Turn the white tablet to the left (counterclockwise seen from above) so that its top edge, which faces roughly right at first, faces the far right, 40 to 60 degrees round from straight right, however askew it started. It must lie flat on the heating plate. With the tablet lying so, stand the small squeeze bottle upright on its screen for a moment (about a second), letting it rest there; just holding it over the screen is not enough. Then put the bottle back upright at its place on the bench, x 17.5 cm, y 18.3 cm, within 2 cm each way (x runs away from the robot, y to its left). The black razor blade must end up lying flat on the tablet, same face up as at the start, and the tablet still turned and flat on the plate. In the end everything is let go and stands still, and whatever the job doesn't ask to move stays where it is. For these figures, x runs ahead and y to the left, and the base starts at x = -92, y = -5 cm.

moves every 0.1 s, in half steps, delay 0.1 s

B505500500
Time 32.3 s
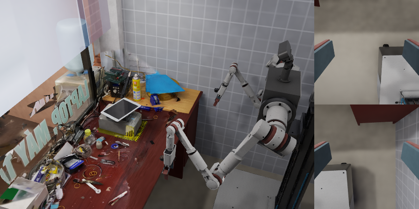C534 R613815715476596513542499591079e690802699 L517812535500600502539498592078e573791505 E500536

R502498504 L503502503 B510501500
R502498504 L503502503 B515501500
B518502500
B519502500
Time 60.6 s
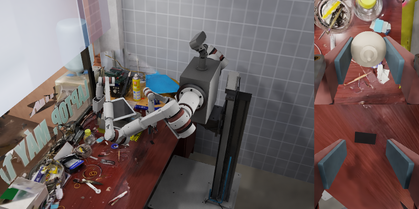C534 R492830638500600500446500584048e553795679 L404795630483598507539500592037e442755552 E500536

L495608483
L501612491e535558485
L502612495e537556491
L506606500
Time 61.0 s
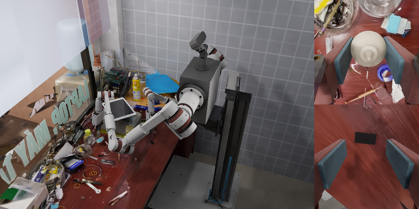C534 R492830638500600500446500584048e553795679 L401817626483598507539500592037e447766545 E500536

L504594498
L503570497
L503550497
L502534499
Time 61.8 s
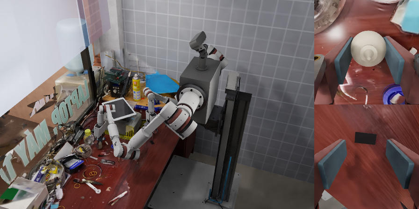C534 R492830638500600500446500584048e553795679 L402839626483598507538500592037e453774543 E500536

hold
L500500500500500500523
L500500500500500500523
L500500500500500500518
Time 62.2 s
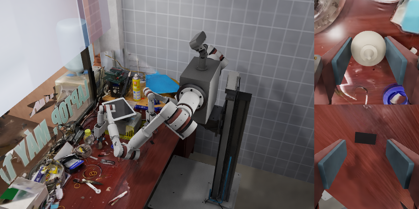C534 R492830638500600500446500584048e553795679 L402839626483598507539500592047e453774543 E500536

hold
hold
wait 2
L502486499
L502472499
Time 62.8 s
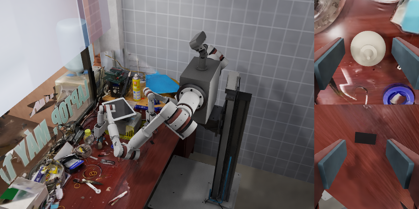C534 R492830638500600500446500584048e553795679 L402839626483598506539501592058e452774543 E500536

L504452498
L506434498
L506420493
L508410488
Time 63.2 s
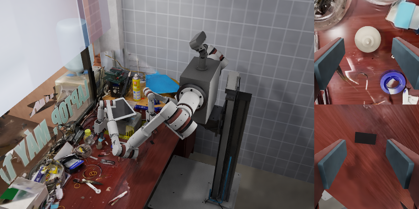C534 R492830638500600500446500584049e553795679 L404828625484598506539501592058e451772543 E500536

L513420464
L517436443
L516456439e503510462
L512468452e507512469
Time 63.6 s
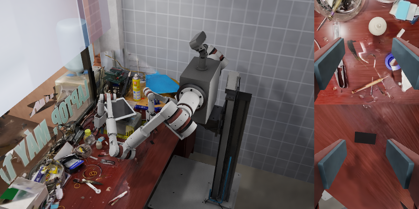C534 R492830638500600500446500584049e553795679 L407811615483598506539501592058e448770537 E500536

L510480468
L505488481
L503494492
hold
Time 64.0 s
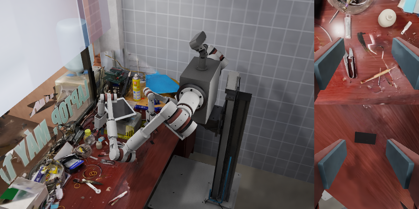C534 R492830638500600500446500584049e553795679 L409808610483598507539500592058e448771534 E500536

hold
hold
R502516499500510500500
R502532499499518498500
R504546498499514498500
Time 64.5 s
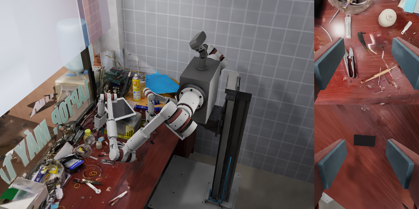C534 R492831638500600500451500587049e554796679 L409808610483598507539500592058e448771533 E500536

R504556500500510500500e515514526
R505546502e505510533
R503534503
R501516502
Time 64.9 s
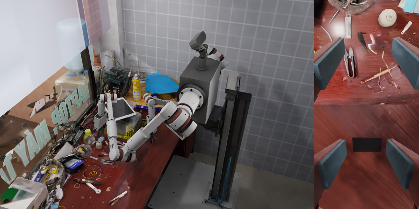C534 R492842638500600500456500590049e557798682 L409808610483598507539500592058e448771533 E500536

R501504502
hold
hold
R502500499500500500495
R504502500500500500495
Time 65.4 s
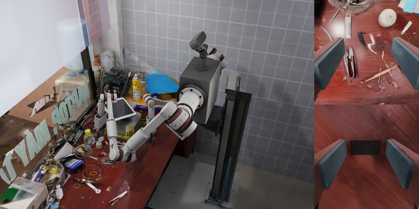C534 R492843638500600500456500590048e557798683 L409808610483598507539500592058e448771533 E500536

R504502500
R504500500e491500519
R502502499e486498523
R497504503
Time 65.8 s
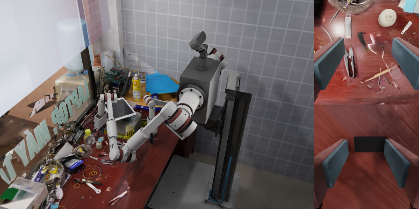C534 R494844637501600500456501590044e557799684 L409808610483598507539500592058e448771533 E500536

R499504503
R500504500
R500504500
R501504502e489498520
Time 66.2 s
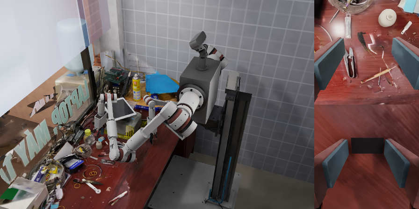C534 R493844638500600500456500590044e556798686 L409808610483598507539500592058e448771533 E500536

R501506502e486498523
R500500500
R500500500
hold
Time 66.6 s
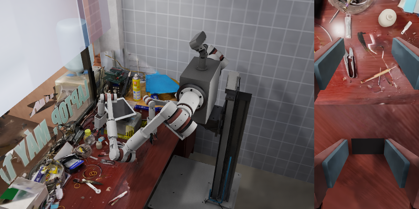C534 R493844638500600500456500590044e555798689 L409808610483598507539500592058e448771533 E500536

R500498500
R501496502
R501498502
R500500500500500500495
R500500500500500500495
R500500500500500500492
R500500500500500500492
R500500500500500500492
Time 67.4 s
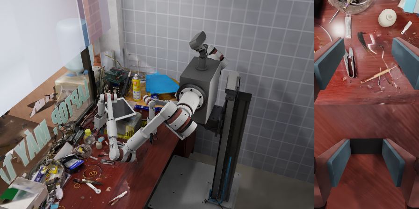C534 R493844638500600500456500590039e555798689 L409808610483598507539500592058e448771533 E500536

R500500500500500500492
R500500500500500500495
R500500500500500500495
R501500502500500500506
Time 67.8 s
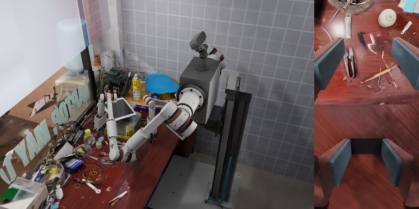C534 R493844638500600500456500590037e555798689 L409808610483598507539500592058e448771533 E500536

hold
hold
hold
R500484500
R500468500
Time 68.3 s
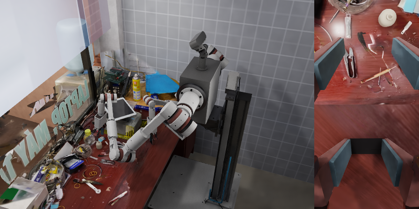C534 R493844638500600500456500590037e554798689 L409808610483598507539500592058e448771533 E500536

R491446504
R484428509
R471422519e442468518
R461426525e435462527
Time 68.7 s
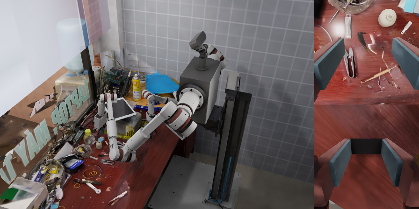C534 R492832640501600500456500590037e549794689 L409808610483598507539500592058e448771533 E500536

R455426532
R459426530
R460428528
R459426530
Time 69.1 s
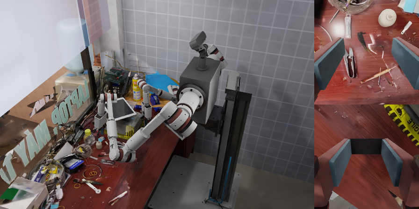C534 R482815647501600500456500590037e535785693 L409808610483598507539500592058e448771533 E500536

R457426531e442448527
R457428531e443444528
R450436541
R446444542
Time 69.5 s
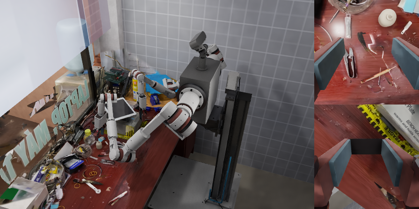C534 R474802653500600500456500590038e525776697 L409808610483598507539500592058e448771533 E500536

R440458549
R437472550
R436486553
R433496556
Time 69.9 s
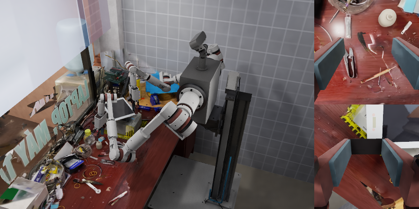C534 R462794664501600500456500590038e518766703 L409808610483598507539500592058e448771533 E500536

R434504556
R434506556
R444510547
R452512542e489482500
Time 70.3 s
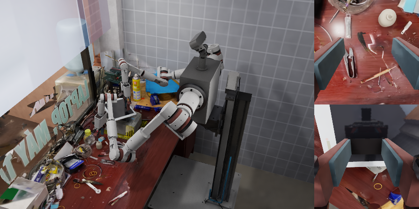C534 R448796675501600500456500590038e514760709 L409808610483598507539500592058e448771533 E500536

R456516536e491486493
R459520530
R470514526
R479508517
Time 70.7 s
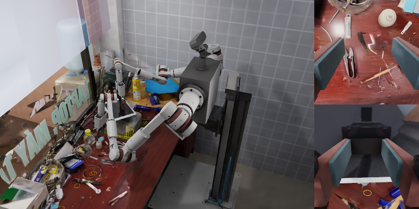C534 R438799683501600500456500590038e512756709 L409808610483598507539500592058e448771533 E500536

R490504506
hold
hold
hold
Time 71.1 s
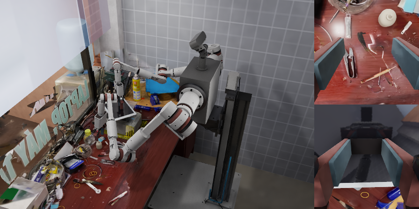C534 R436800684500600500456500590038e511755709 L409808610483598507539500592058e448771533 E500536

R500502500
R500504500
R500504500
R500504500
R500504500
R500506500e503508486
R500506500e504508483
R500504496
R500500500
hold
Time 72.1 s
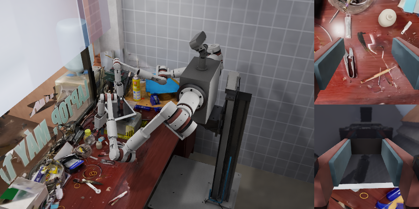C534 R436801685500600500457500590038e512756708 L409808610483598507539500592058e448771533 E500536

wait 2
R500500500500500500514
R500500500500500500512
R500502500500500500509
hold
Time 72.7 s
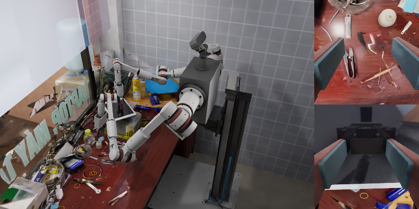C534 R436801685500600500457500590048e512756708 L409808610483598507539500592058e448771533 E500536

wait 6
R500484500
R500468500
R509450507
R519436514
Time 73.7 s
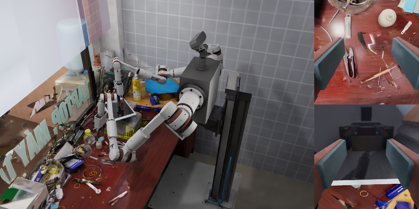C534 R437798685501600500456500590049e511755709 L409808610483598507539500592058e448771533 E500536

R542444532500500500506
R564456549500500500506
R566462555501502502509e525536529
R566464555501502502506e523532523
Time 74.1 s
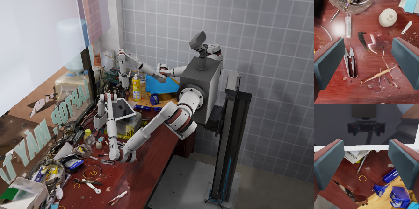C534 R447785692501600501456500590054e512756714 L409808610483598507539500592058e449771533 E500536

R555472538498500501506
R542478532
R527486523
R512492514
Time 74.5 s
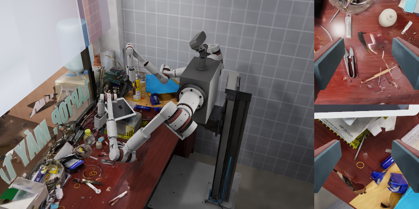C534 R458780700501600500456500590060e516760719 L409808610483598507539500592058e449771533 E500536

R507496506
Re500504489
Re499504487
hold
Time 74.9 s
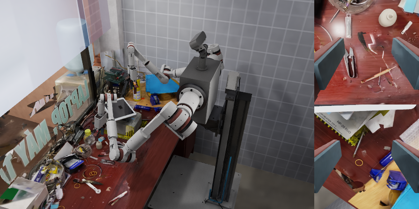C534 R459779702500600500456500590060e516761719 L409808610483598507539500592058e449771533 E500536

hold
hold
hold
hold
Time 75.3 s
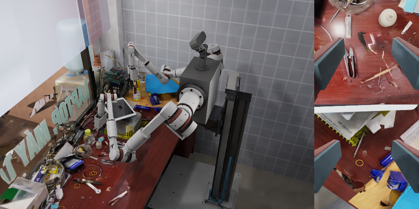C534 R459779702500600500456500590060e516761719 L409808610483598507539500592058e449771533 E500536

hold
hold
hold
hold
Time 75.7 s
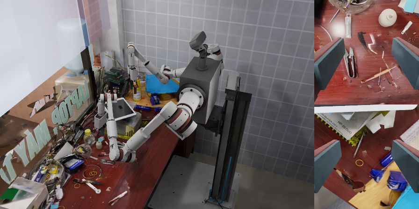C534 R459779702500600500456500590060e516761719 L409808610483598507539500592058e449771533 E500536

hold
hold
hold
hold
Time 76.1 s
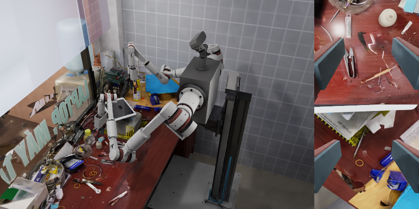C534 R459779702500600500456500590060e516761719 L409808610483598507539500592058e449771533 E500536

done
